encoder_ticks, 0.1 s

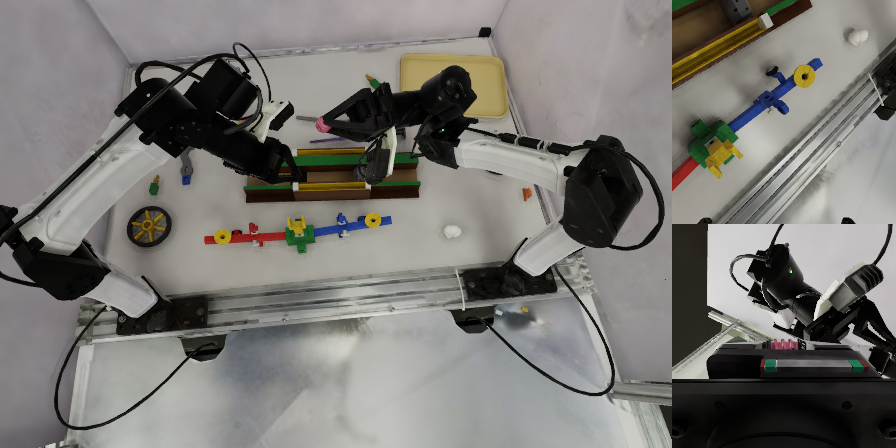R joints 43 92 64 56 -59 -88, 206 -10 405, -26 94 23, 30 31 -90, 25. L joints -51 94 104 -74 21 -23, 188 75 294, -1 -54 -84, -53 -71 46, 55. Camera -145 5 885, 36 -2 -93, -9 -100 -2
2540,3098,2772,2684,1372,1046,25,1467,3116,3234,1204,2285,1783,55

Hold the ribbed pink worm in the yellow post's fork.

2540,3098,2772,2684,1372,1046,19,1485,3107,3246,1220,2313,1854,55
